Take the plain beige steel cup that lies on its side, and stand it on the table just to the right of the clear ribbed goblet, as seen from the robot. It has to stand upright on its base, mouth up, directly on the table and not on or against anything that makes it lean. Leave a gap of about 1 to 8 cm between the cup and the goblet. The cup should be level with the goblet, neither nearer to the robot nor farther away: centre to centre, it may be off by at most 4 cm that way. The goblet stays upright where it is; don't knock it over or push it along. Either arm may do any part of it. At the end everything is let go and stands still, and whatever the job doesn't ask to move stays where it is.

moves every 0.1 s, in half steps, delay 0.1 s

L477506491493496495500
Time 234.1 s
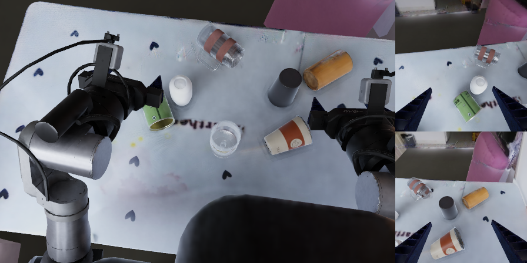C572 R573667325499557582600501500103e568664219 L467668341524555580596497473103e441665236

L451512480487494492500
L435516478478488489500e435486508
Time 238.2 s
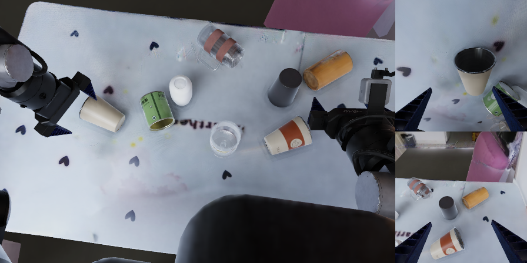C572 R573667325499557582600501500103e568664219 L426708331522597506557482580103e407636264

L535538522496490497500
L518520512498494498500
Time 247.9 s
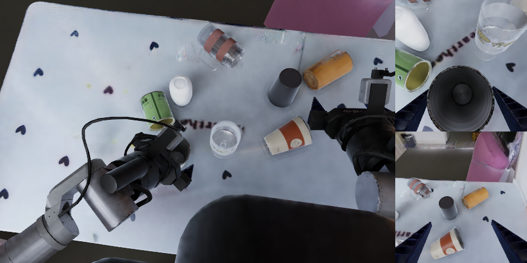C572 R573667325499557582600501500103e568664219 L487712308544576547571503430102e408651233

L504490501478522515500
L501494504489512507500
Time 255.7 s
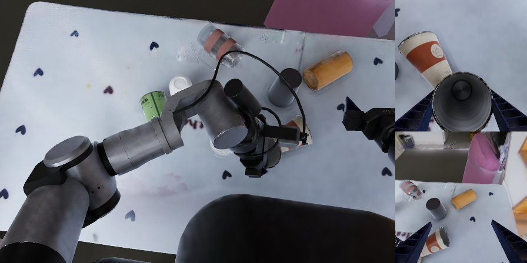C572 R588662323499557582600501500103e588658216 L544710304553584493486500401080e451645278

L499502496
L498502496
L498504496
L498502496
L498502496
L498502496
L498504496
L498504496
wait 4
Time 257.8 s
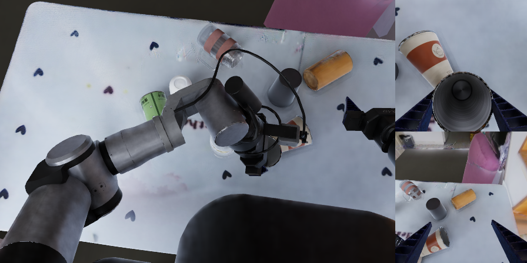C572 R588662323499557582600501500103e588658216 L544710304553584492486499401080e452644279

hold
L500500502502502500524
L500500502500502500524
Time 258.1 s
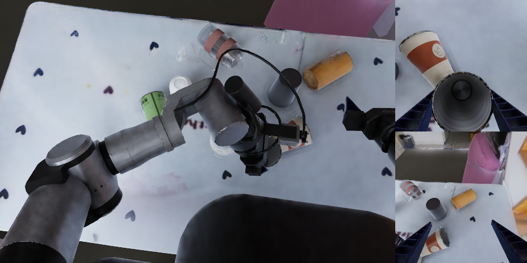C572 R588662323499557582600501500103e588658216 L544710305553584492486500401081e452644279

L500500500500500500520
hold
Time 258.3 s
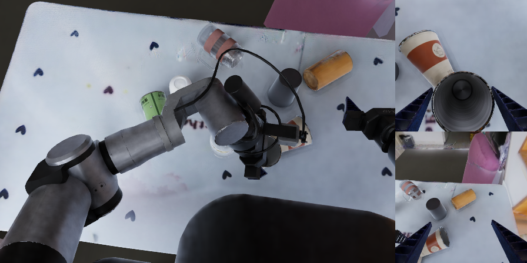C572 R588662323499557582600501500103e588658216 L543711305553584492485500401101e452644279

hold
hold
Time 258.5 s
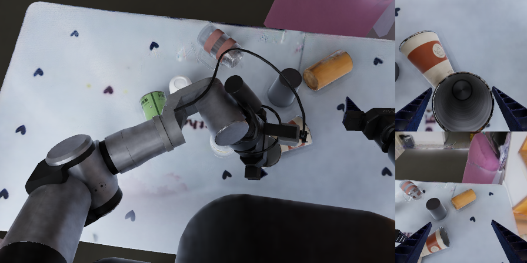C572 R588662323499557582600501500103e588658216 L544710305553584492486500401102e452644279

hold
L492480501
L482460502
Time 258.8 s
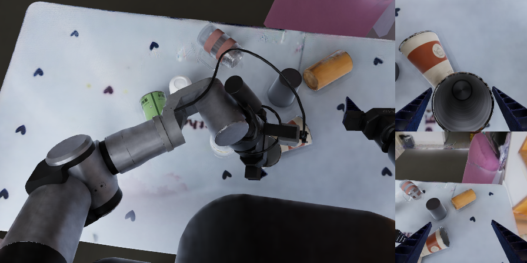C572 R588662323499557582600501500103e588658216 L543710305553584492486500401102e451644279

L473434508
L469418508
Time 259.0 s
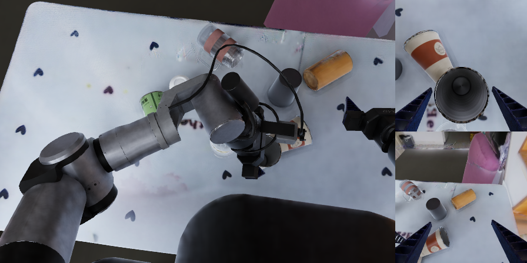C572 R588662323499557582600501500103e588658216 L542707305553585492486499401102e449643279

L469412508
L469414506
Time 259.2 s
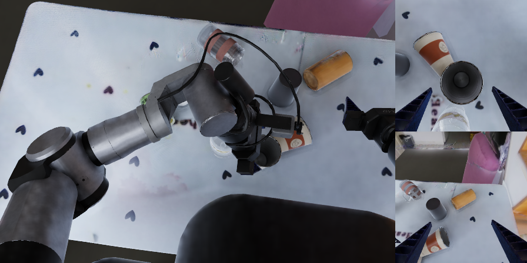C572 R588662323499557582600501500103e588658216 L537697306553585492486499401102e445640282

L482448504
L497482504
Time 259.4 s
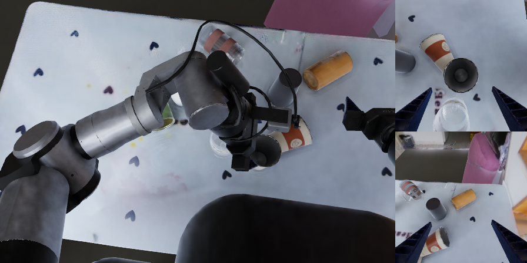C572 R588662323499557582600501500103e588658216 L534690306553585492486500401102e442638283

hold
hold
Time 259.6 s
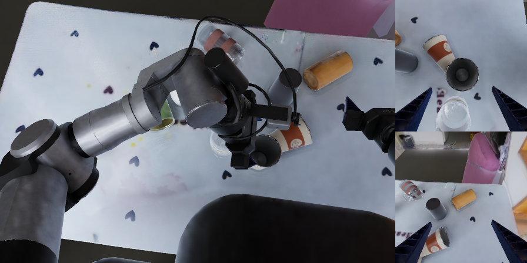C572 R588662323499557582600501500103e588658216 L534688306553584492486500401102e442637284

hold
hold
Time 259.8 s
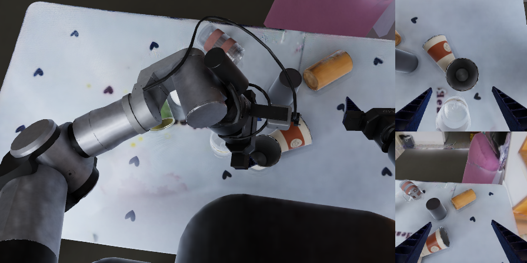C572 R588662323499557582600501500103e588658216 L534688306553584492486500401102e442637284

hold
hold
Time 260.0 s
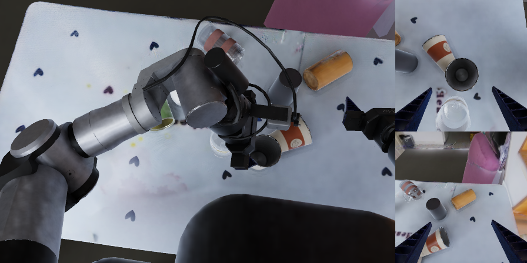C572 R588662323499557582600501500103e588658216 L534688306553584492486500401102e442637284

hold
hold
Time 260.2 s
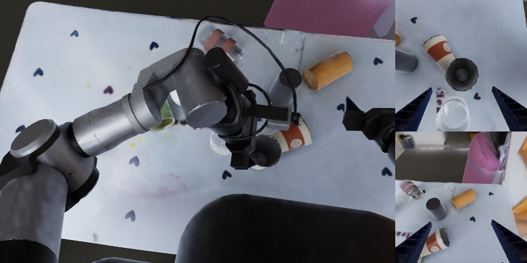C572 R588662323499557582600501500103e588658216 L534688306553584492486500401102e442637284

hold
hold
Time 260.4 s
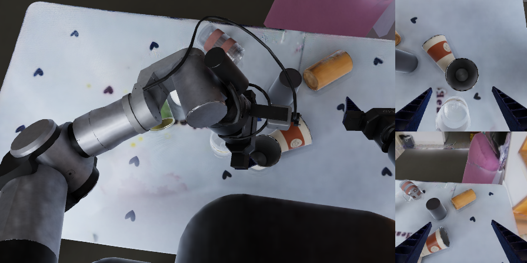C572 R588662323499557582600501500103e588658216 L534688306553584492486500401102e442637284

hold
hold
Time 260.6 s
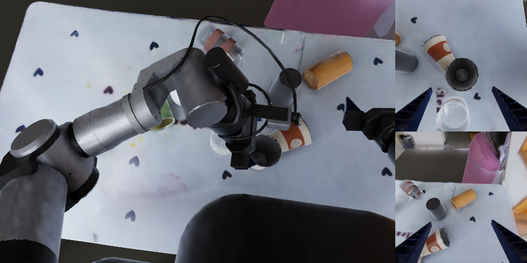C572 R588662323499557582600501500103e588658216 L534688306553584492486500401102e442637284

done
